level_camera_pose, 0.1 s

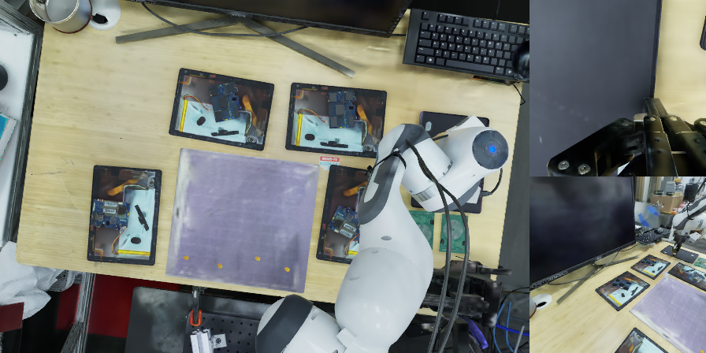R 384 1081 44, -1 100 1, -100 -1 10, 3. Camera 1103, 0 100 -1, 100 0 0
R596770261499600501400499510003

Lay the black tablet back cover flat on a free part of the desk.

R596766261499600500400499510000
